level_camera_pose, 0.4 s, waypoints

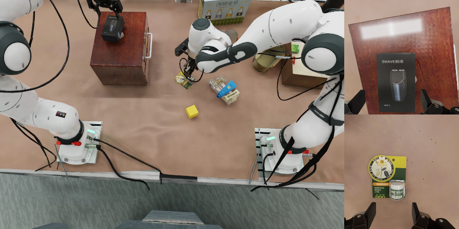R 110 985 601, 0 100 0, 68 0 73, 62. L -302 762 770, -1 100 1, 98 1 -17, 88. Camera 1080, 0 94 34, 100 0 0
R528746400500600500568500573062 L424690443499600501598501483088

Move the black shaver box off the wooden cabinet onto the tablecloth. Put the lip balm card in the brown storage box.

R526763402500600500569500573062 L425706442500600500599500483088
